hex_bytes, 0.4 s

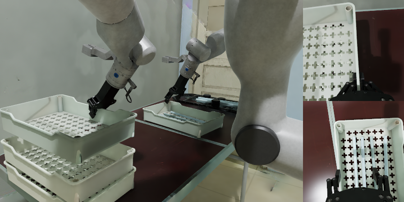R 97 283 1073, -35 87 36, 72 0 70, 70. L -168 227 690, -53 78 34, 60 6 80, 6. Camera 411, 0 26 96, 100 0 0

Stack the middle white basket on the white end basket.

8008008008008008000006F67BD9558127ED811FFF
